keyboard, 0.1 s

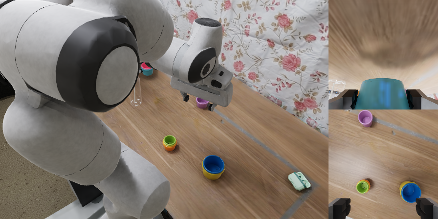R 113 592 628, 1 100 0, 86 -1 -51, 78. L -91 787 1088, 44 55 -70, 84 1 54, 57. Camera 837, 0 70 71, 100 0 0

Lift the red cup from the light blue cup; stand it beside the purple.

R> a3 f5 w10 q2 L> d10 s11 e1 x4
